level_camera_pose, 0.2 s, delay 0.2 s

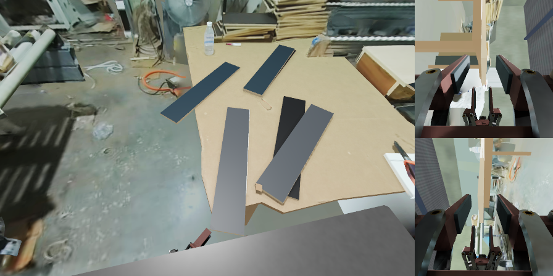R 122 695 131, -38 1 92, 1 100 -1, 37. L 0 692 152, 66 -1 75, 0 -100 -1, 40. Base. Head -12 52. Camera 696, 0 78 62, 100 0 0
R530674283462501592501600499037 L500673288566499575500400499040 B500500500 E500500

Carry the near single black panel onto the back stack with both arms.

R529674288462501592501600500035 L504673292566499575500400499040 E501500
